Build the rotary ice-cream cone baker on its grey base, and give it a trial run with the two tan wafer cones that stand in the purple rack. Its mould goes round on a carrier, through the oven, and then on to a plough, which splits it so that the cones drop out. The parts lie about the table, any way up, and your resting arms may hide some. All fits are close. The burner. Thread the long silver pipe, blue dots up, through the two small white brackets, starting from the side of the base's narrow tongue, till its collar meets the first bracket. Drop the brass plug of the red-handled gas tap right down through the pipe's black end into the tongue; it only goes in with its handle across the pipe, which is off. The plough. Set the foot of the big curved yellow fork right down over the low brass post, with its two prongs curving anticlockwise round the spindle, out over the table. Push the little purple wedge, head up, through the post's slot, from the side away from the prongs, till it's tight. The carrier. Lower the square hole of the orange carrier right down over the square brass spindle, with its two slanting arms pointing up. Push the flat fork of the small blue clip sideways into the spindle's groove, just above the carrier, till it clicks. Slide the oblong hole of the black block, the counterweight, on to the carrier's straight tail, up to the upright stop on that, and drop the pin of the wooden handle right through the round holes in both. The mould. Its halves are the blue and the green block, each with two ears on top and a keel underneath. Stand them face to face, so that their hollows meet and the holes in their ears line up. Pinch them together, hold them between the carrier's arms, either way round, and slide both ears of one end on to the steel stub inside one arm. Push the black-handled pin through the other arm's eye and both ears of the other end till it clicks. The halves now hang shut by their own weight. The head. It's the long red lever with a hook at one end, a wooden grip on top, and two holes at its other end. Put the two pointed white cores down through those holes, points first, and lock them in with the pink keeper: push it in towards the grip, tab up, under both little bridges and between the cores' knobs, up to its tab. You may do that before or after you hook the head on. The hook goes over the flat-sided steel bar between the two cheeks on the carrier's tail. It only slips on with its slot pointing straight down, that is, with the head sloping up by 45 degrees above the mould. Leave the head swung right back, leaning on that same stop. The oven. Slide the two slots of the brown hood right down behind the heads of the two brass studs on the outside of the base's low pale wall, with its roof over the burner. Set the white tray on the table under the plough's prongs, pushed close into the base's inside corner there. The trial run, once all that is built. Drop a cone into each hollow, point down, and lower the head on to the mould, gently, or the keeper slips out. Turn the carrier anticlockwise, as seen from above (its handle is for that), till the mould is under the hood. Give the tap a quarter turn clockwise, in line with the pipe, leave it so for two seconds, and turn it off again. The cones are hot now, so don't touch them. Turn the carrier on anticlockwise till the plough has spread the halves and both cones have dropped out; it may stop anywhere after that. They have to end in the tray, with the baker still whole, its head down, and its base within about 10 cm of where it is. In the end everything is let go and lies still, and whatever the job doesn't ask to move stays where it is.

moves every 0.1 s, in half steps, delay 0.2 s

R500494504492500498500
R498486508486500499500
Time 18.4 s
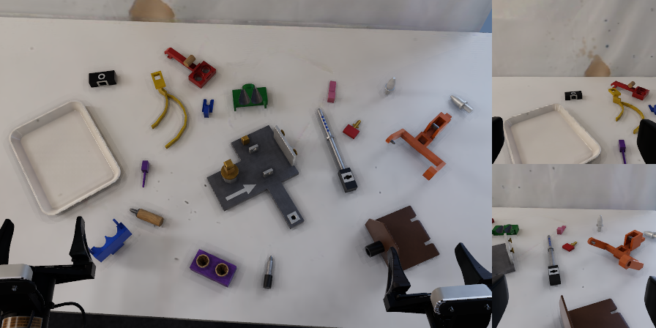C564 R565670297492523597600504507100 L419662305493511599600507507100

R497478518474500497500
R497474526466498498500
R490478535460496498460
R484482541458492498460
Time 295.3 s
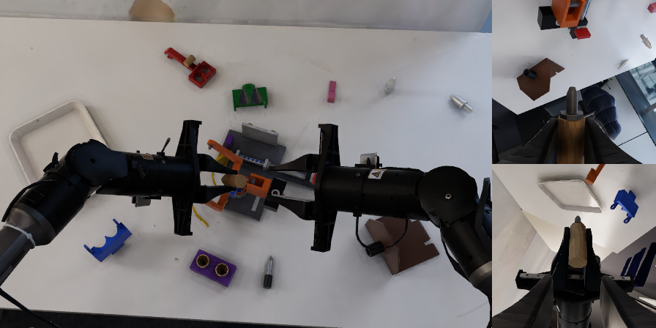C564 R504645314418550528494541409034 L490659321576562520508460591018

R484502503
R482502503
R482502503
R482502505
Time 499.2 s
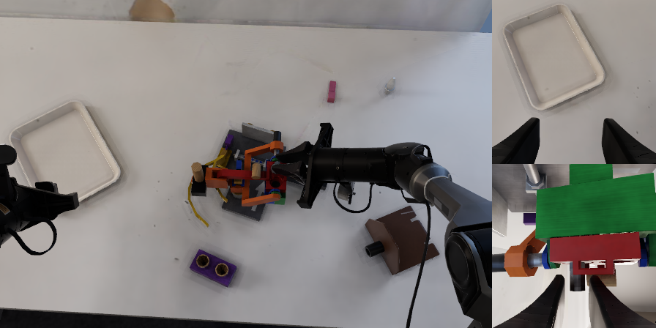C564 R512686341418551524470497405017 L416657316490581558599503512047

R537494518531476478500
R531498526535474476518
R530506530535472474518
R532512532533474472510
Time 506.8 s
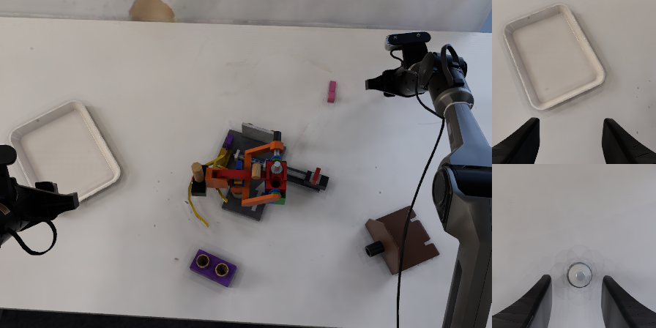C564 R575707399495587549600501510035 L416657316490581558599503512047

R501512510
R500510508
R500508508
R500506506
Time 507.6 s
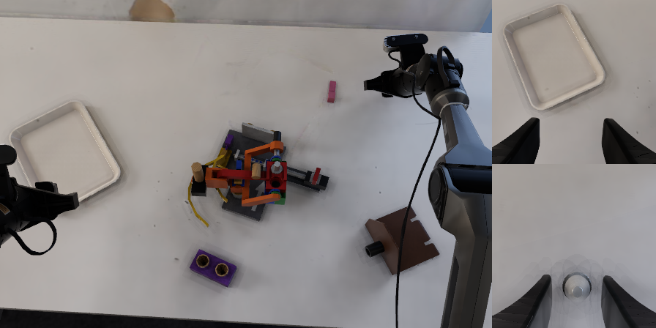C564 R576710401495587549600500509035 L416657316490581558599503512047

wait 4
R498500502502500498465
R498500500502500500465
R498500500500500500480
R498502496498500500485
R498502496498500500485
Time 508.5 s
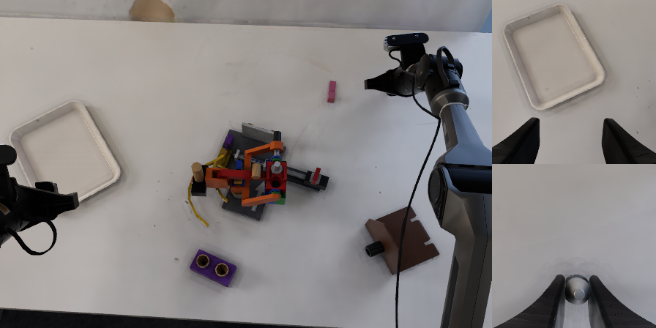C564 R576710401496586550600500509016 L416657316490581558599503512047

R498502496498500500485
R498478496
R498454496
R498448494
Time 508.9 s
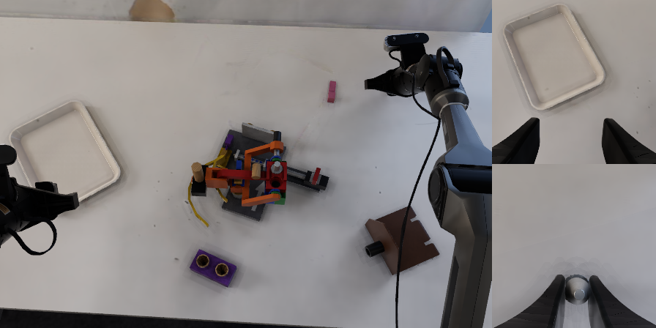C564 R576710401496586550600499509016 L416657316490581558599503512047

R498444494
R498458494
R496472494
R498480496
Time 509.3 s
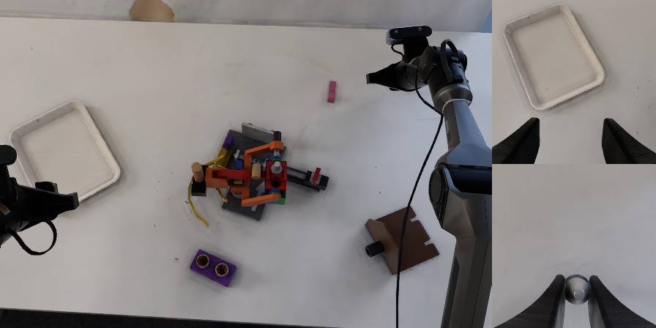C564 R576704401496587550600500509016 L416657316490581558599503512047

R498484496
R498484496
R498486496
R496486496
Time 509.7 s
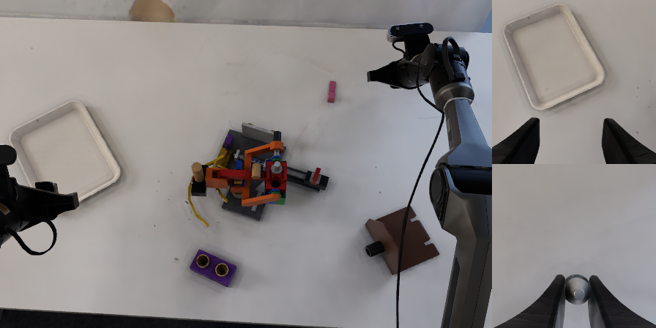C564 R576703401496587550600500509016 L416657316490581558599503512047

R498486496
R498488496
R498488498
R498488498
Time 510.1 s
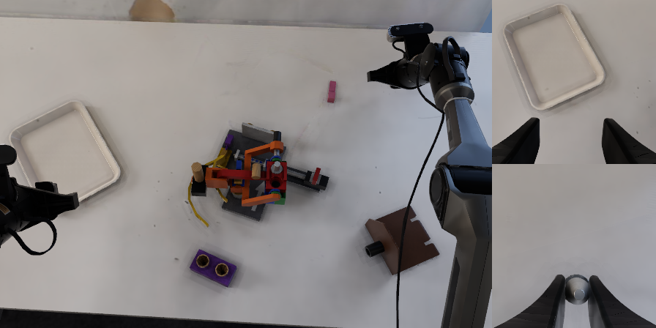C564 R576703401496587549600500509016 L416657316490581558599503512047

R498488498
R498488498
R498488498
R500488498
R500488498
R500490498
R498492498
R498492498
R498492498
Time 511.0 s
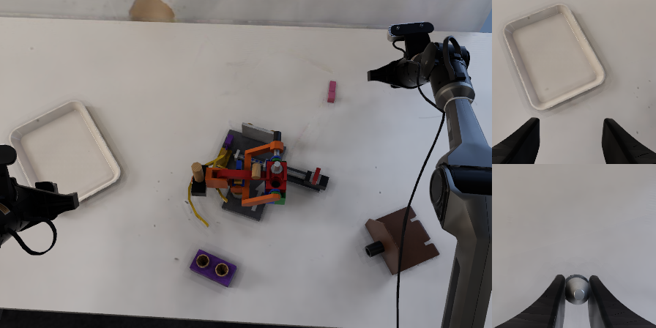C564 R576702401496587550600500509016 L416657316490581558599503512047

R498492498
R500492498
R500494498
hold
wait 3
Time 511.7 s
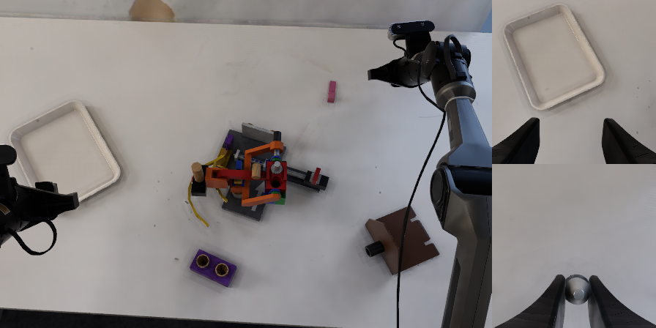C564 R576701401496587550600500509016 L416657316490581558599503512047

R486494493498502508490 L512502503498502492479
R469488486499506514490 L526506505497502484479
R449478477495510526490 L546508508495502472489
R428472470496514534490 L563508511492502464500
R443480479497510528490 L550504507493502472500
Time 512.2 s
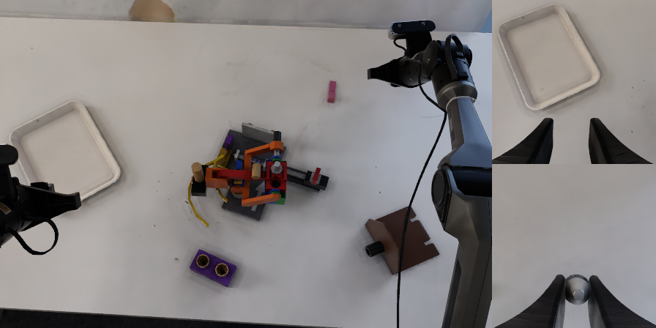C564 R573699399493587549600505506016 L419657316495581559599498511026

R443478475495512528490 L554502507492502470500
R438476471494514532490 L563500509490502466500
R447478475493514528490 L556500507490502468500
R442474471494514530490 L560498507490502466500
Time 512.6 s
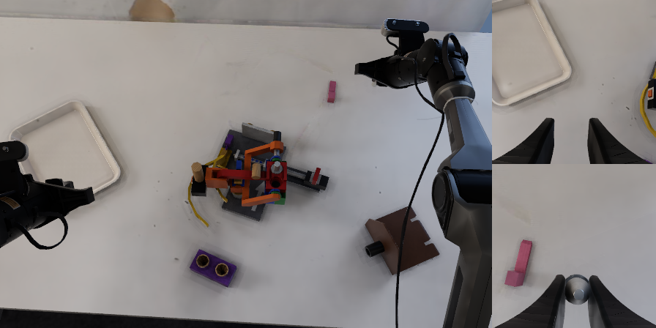C564 R563694395482586548598520499016 L427658317509582556598483510025

R436472463492514532490 L566496506488502465500
R446480469491512528490 L558496505488502469500
R442476467492514530490 L560492505488502467500
R438472461490514535490 L566490505488502465500
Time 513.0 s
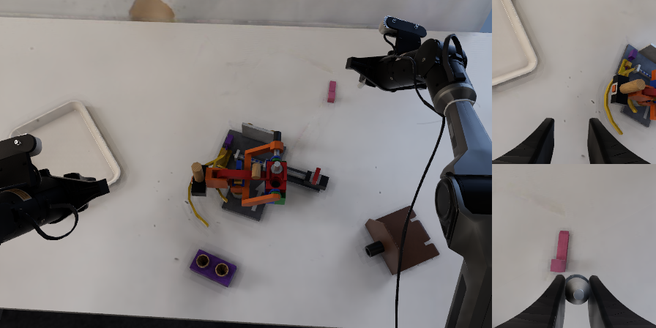C564 R554689390473584547593535490016 L436658318524582553594467510025

R450478467491512528490 L556490503488502469500
R446474465490512531490 L560488503486502467500
R442472459488514533490 L566484503486502465500
R452478464489512527490 L556484501488502471500
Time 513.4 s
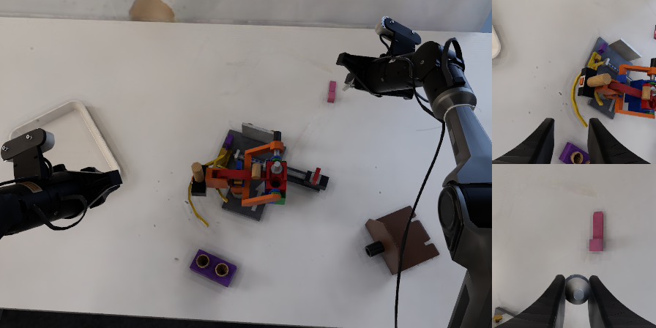C564 R546684385464581546586548482016 L444656319537579549587453511025

R448474461487512529490 L558482501486502467500
R444472457486514533490 L564478501484504463500
R454478464487512529490 L554480501486504471500
R452474458486512529490 L558474501486504469500
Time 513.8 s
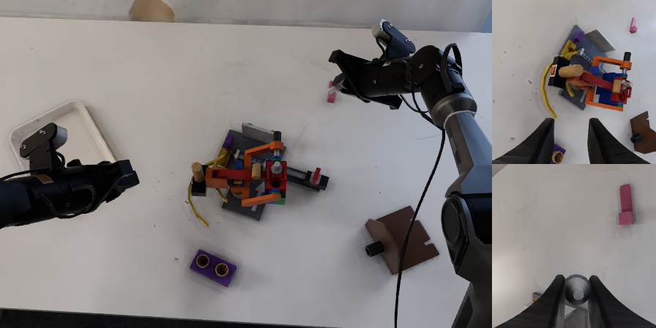C564 R538678378455577545575560472016 L453655319550575543578439515025

R449472453484514533490 L562470501484504465500
R460478460485512527490 L552476499486504471500
R454476456486512529490 L554472499484504467500
R451472451484512533490 L560466499484504463500
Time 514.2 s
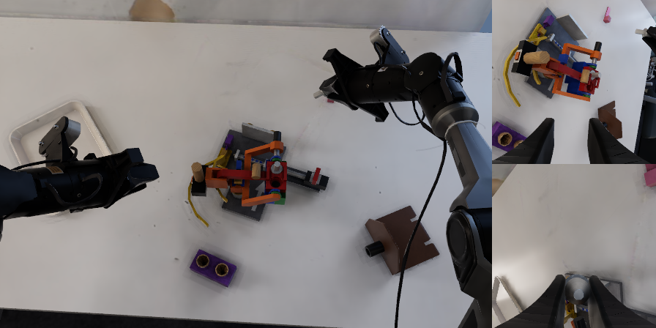C564 R531673372447573544563568463016 L461652320562568539567428518025

R462480462485510527490 L550470499486504471500
R460474460484512529490 L552466499484504469500
R455470450480514531490 L556460501482504463500
R464480460483510525490 L544468500486504471500
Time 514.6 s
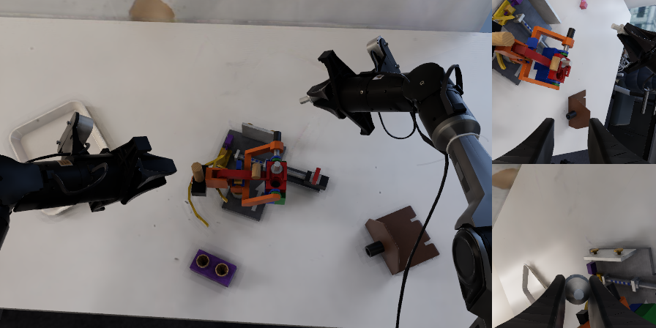C564 R525668366440568542550573454016 L468648320572560535556420522025

R462476456484510529490 L546462500484504469500
R461474448480512533490 L552456501482506465500
R457468438476514537490 L558454503482506461500
R455464436474514539490 L560456505482506463500
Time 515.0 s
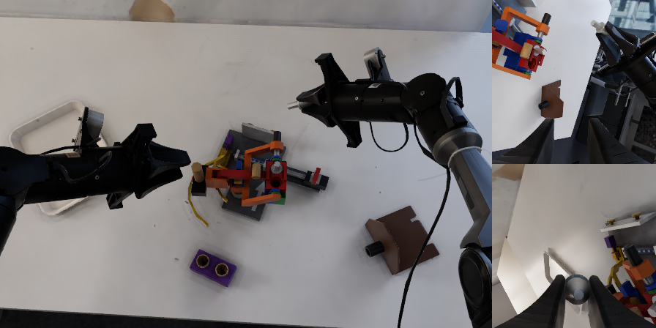C564 R519663358433562541535575444016 L475643321581550531542414529025

R457464436472514540490 L556474507487504475500
R461466438472516540490 L553490511493504484500
R465468436470514540490 L541500512498502492500
R467468436470514540490 L531502514
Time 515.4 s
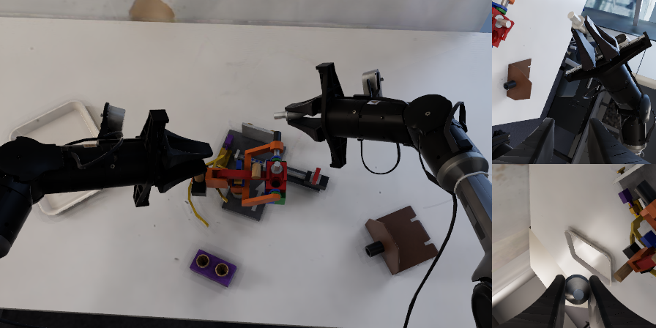C564 R512657348425553540514572432016 L484639321588540525530411534025

R471470437468514538490 L521498511
R473470437468512538490 L512496507
R477474441470512538490 L508492506
R479478447472510534490 L506492504
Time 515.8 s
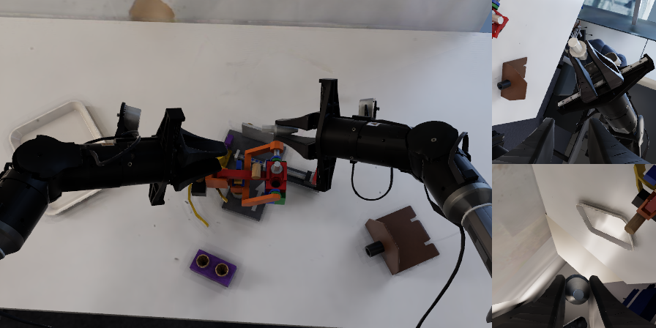C564 R508651337419543540494562422016 L487641322588539525530411535025

R484484459475508527490 L506492504
R488488467479506523490 L506492504
R491490472483506519490 L506492504
R491492474485504517490 L506492504
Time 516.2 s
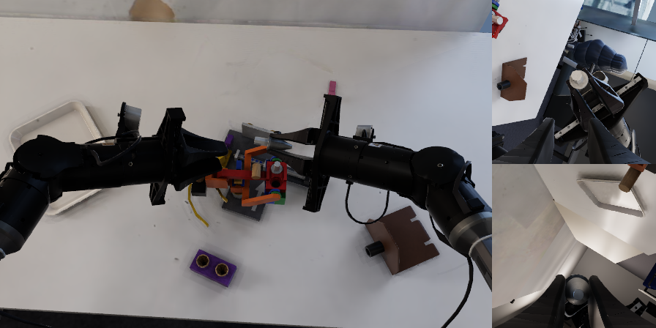C564 R505647330415535540481550415016 L487641322588539525530411535025

R493494478485504515490 L506494504
R495496482487504515490 L504496502
R495498482487504515490
R495498486489502513490
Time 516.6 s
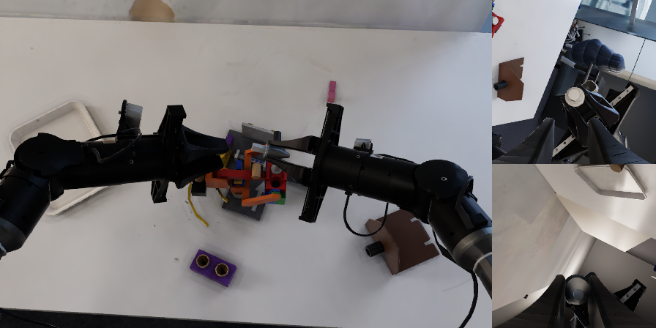C564 R505645326414531540476543413016 L488640323589538525529411534025

R495498488491502511490
R495500488490502509490
R495500490492500506490
R496502496494500506490
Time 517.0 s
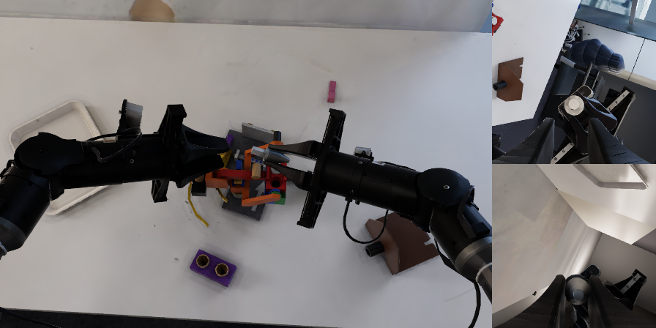C564 R504645324413529540472539412016 L488640323589538525529411534025

R498504500496500504490
R498504500
R498504498
R498504498
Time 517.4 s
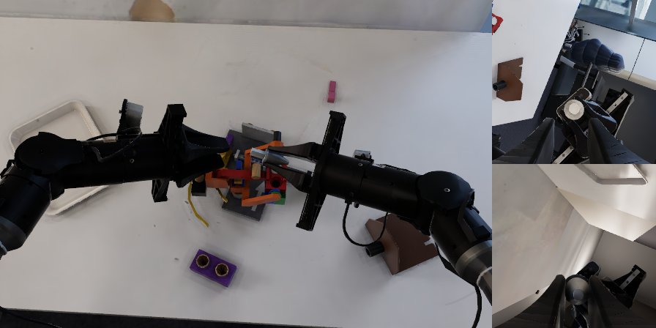C564 R504644323413528540472537412016 L488640323589538525528411534025

R498504498
R498504498
R498504498
R498504498
R498504500
R498502500
R496502498
R496504498 L516506505
R498504500 L530510508502500498500
L526508509
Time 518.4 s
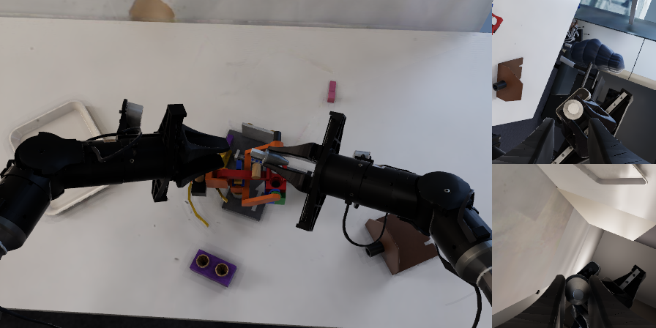C564 R504644323413528540471537412016 L489640323589538524529411534025

R498504500 L523508511
R498504500 L523508511
R498504500 L522510509
L518508507
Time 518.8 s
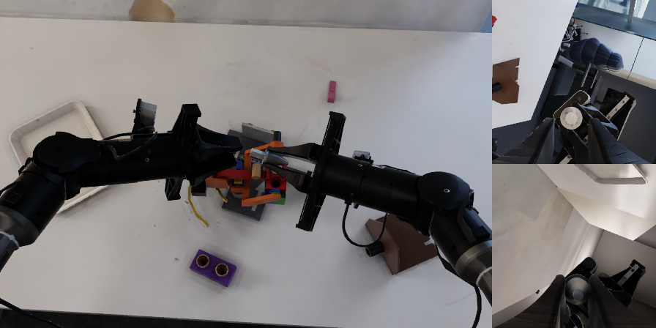C564 R504644323413528540471537412016 L493641325589537525528410534025

L516506505
R498504500 L514504505
R498504500 L512504505
R498504500 L510504505
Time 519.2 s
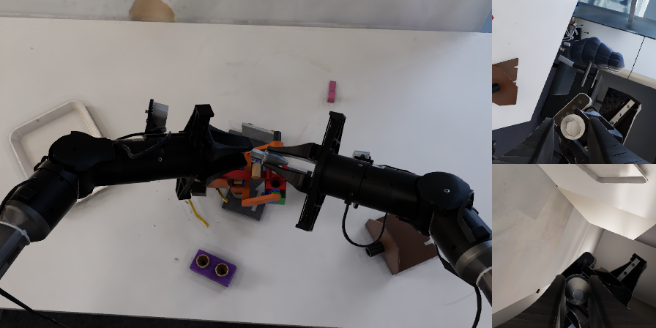C564 R504644323413527540471537412016 L497643325589537525528410534025

R500504500 L510504505
R500504502 L506502504502500500475
R500504502 L502500502502500500475
R500504502 L500500500500500500489
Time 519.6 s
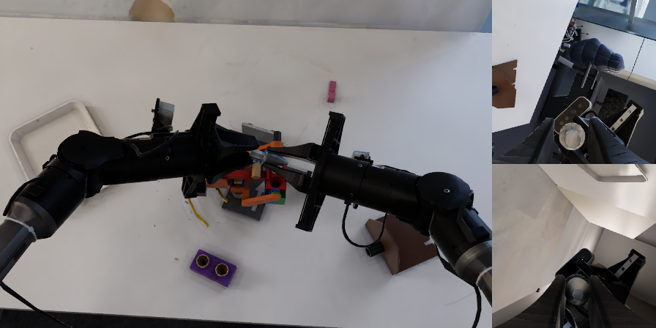C564 R504644323412527540472537411016 L498643326589537525528410534011

L500500500500500500490
L500500500500500500490
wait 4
R498502500498500500514
R498502498498500500509
R500502500498500500506
hold
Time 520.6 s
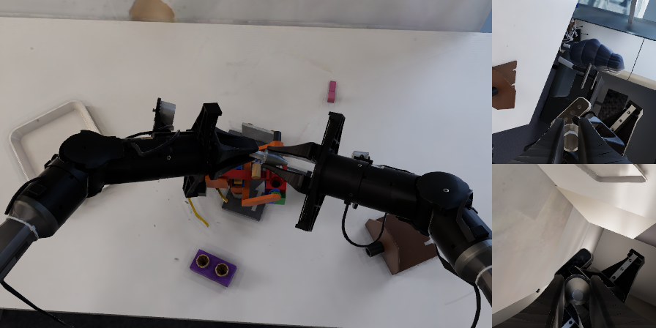C564 R504645323412528540471536411025 L498644326589537525528410534011

hold
hold
R516494493
R525492489
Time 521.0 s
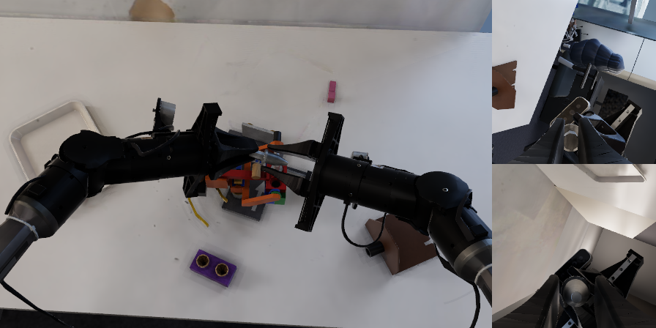C564 R504645323412528539472536411025 L498644326589537525528410534011

R531490484
R529488484
R521488487
R517490489
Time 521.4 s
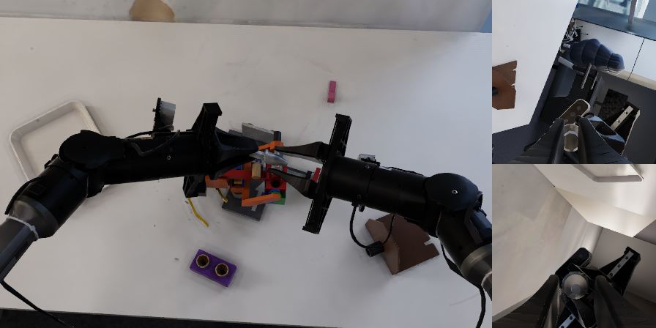C564 R507644322412528539471534410025 L498644326589537525528410534011

R517490489
R519490489
R519490489
R519492489
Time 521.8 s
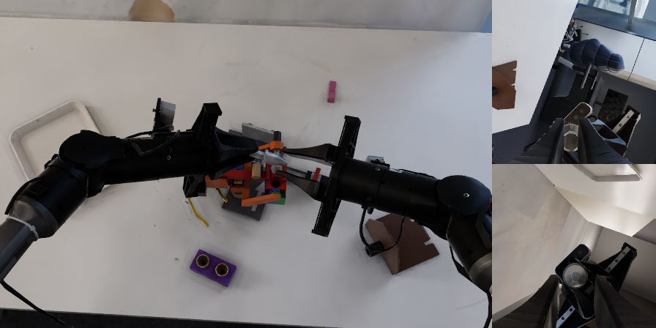C564 R510643321412528538472534410025 L498644326589537525528410534011

R516492491
R512494493
R508494494
R506496496
